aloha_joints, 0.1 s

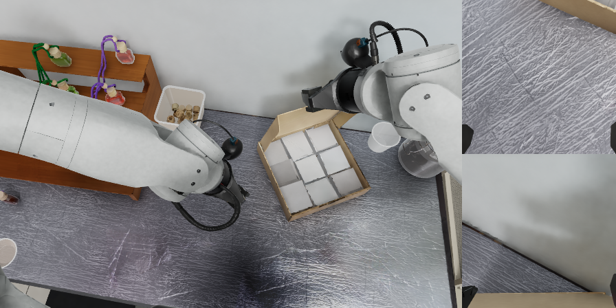R joints -15 -35 19 -110 117 55 -45, 512 -109 278, 54 29 -79, 48 -88 0, 81. L joints 156 53 -135 -126 -138 21 39, 340 59 140, 25 -18 -95, -58 -82 0, 82. Camera 106 9 815, 40 7 -91, 17 -99 0
[2.718, 0.932, -2.360, -2.201, -2.401, 0.364, 0.688, 0.99, -0.270, -0.618, 0.339, -1.927, 2.048, 0.960, -0.781, 0.99]

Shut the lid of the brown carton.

[2.718, 0.932, -2.360, -2.201, -2.401, 0.364, 0.688, 1.00, -0.226, -0.647, 0.225, -1.869, 1.968, 0.897, -0.690, 1.00]
